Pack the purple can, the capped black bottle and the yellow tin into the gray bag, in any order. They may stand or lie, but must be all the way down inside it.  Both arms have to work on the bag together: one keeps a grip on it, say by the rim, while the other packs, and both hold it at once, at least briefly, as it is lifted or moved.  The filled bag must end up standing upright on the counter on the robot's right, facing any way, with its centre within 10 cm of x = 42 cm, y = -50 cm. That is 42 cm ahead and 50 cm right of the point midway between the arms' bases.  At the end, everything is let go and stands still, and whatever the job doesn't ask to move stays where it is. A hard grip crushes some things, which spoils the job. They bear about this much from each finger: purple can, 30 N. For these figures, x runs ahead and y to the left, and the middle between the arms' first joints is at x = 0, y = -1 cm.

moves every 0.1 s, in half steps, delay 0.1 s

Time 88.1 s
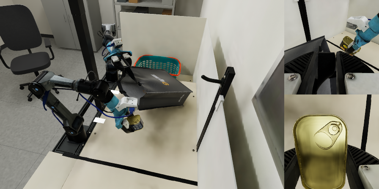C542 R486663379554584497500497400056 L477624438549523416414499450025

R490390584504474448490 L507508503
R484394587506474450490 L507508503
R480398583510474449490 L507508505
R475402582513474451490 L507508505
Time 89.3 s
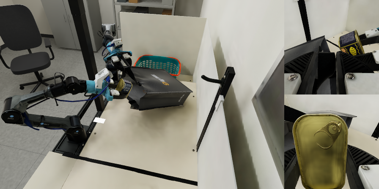C542 R475642415584537539542499409056 L478624438549523416414499450025

R518502541525488452490 L505508503
R529508533522494457490 L505508503
R540510529519498464490 L505508503
R532492520515500473490 L507506505
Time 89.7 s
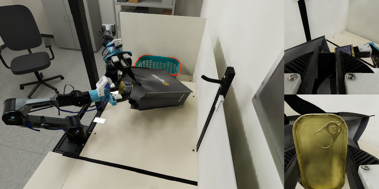C542 R478651421587518546547499412056 L478624438549523416414499450025

R541486521514502479490 L507508505
R547484523511500484490 L505506503
R552480526511500484490 L505506503
R541480524509498486490 L505506503
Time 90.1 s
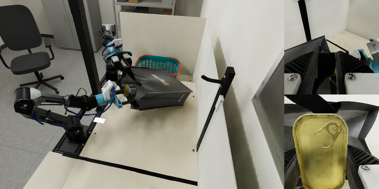C542 R485657425588515545546499411056 L478624438549523416414499449025

R536474519509500486490 L505506503
R534468516509500486490 L505506503
R532468516508500488490 L502504502
R529468513508500488490
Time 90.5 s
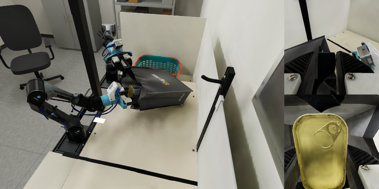C542 R489659427588513546546499411056 L478625439550524417414499449025

R527468511508500488490
R525468511508500488490
R523468512508500488490
R523470512508500490490
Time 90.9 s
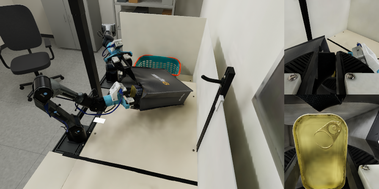C542 R492660428588513546546499411056 L478625439550524417414499449025

R520468510508500490490
R516466507506500491490
R511466506506500491490
R509464504506500491490
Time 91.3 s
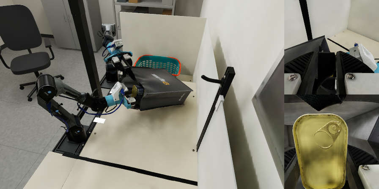C542 R493661429588512546546499411056 L478625439550524417414499448025

R509464504508500490490
R509464504508500490490
R509464504508500490490
R509464504506500491490
R509464504506500491490
R509466504506500491490
R509466504506500491490
R509464504508500490490
R509464504508500490490
R509464504506500491490
R509464504506500491490
R509464504506500491490
R509466504506500491490
R509464504506500491490
R509464504506500491490
R509464504506500491490
R509464504506500491490
R509466504506500491490
R507470503507500493490
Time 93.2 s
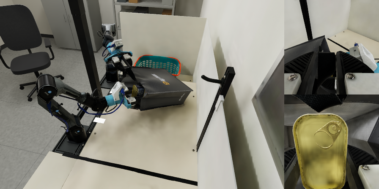C542 R494660429588511546546499411056 L478625439550524417414500448025

R504476501505500495490
R504478501505500495490
R504478501505500495490
R504478501505500495521
R504478501505500493521
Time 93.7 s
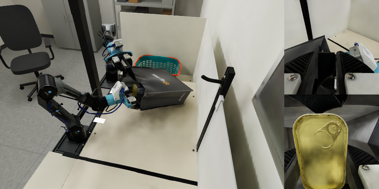C542 R494659429588511546546500411058 L479625439550524417415499448025

R504478501505500493518
R500490500
R502496498
R502496498
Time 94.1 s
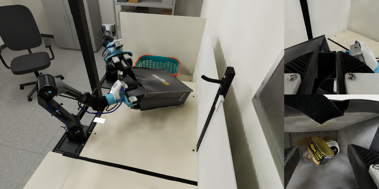C542 R494656430588507546547500411075 L479625439550524417415499448025

hold
R481482487499500506500
R459466479497500515500 L496498499
R453464468497504525500 L498498498
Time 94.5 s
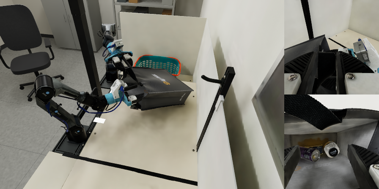C542 R492651429588506546546500411076 L479625439551525418415500447025

R455474466499506535500 L496498499
R463486456506510544500 L496498499
R468494451511514547500 L496498499
R474502450517518546500 L496498499
